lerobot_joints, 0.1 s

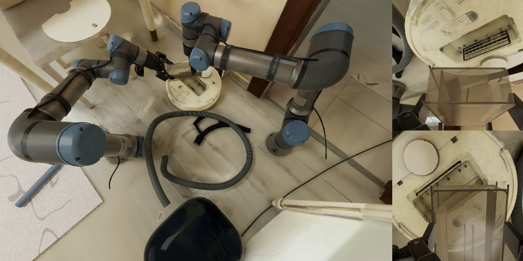R joints -24 -105 -81 -84 90 -210, 367 14 268, 0 0 -100, -100 -9 0, 78. L joints -97 -76 -126 -56 46 -107, 358 117 256, 6 -70 -71, 100 9 0, 87. Camera -264 13 1038, 34 0 -94, -5 -100 -1
{"right_j1.pos": -24.3, "right_j2.pos": -104.8, "right_j3.pos": -81.1, "right_j4.pos": -83.9, "right_j5.pos": 90.1, "right_j6.pos": -210.1, "right_grip.pos": 89, "left_j1.pos": -97.1, "left_j2.pos": -76.2, "left_j3.pos": -126.3, "left_j4.pos": -56.2, "left_j5.pos": 46.4, "left_j6.pos": -107.1, "left_grip.pos": 99}

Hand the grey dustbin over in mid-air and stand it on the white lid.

{"right_j1.pos": -24.3, "right_j2.pos": -104.8, "right_j3.pos": -81.1, "right_j4.pos": -83.9, "right_j5.pos": 90.1, "right_j6.pos": -210.1, "right_grip.pos": 77, "left_j1.pos": -97.3, "left_j2.pos": -76.6, "left_j3.pos": -126.5, "left_j4.pos": -55.6, "left_j5.pos": 46.5, "left_j6.pos": -107.5, "left_grip.pos": 100}
